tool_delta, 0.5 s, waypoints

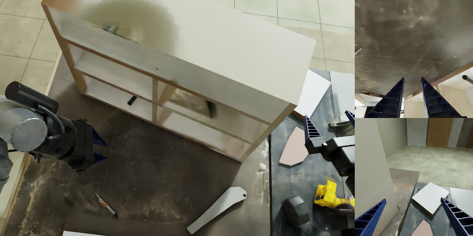R 403 612 298, -15 25 96, 99 0 15, 103. L -135 771 250, 41 91 10, -15 -3 99, 34. Camera 829, 7 91 42, 100 -8 0

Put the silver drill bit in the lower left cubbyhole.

L513456490523497535501
